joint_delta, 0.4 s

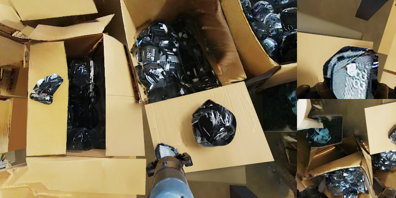R joints 44 -126 111 -96 -70 -40, 378 -285 610, 48 1 -88, 2 100 2, 87. L joints 58 -112 143 -121 -90 -48, 302 191 289, -1 1 -100, -29 96 1, 68. Camera 454 196 847, 12 12 -99, 1 -99 -12

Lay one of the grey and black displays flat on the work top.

L490557541403499490476
